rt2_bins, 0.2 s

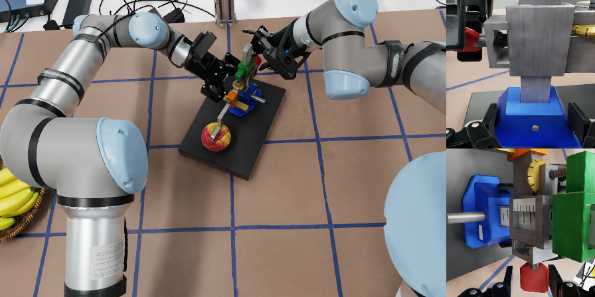R 720 -85 149, 30 52 -80, 42 68 60, 40. L 674 -47 79, -50 -81 -31, -85 52 0, 75. Camera 171 -20 808, 41 4 -91, -2 -100 -5

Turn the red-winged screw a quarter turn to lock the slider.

0 128 128 128 128 128 128 255 128 128 128 128 128 128 155
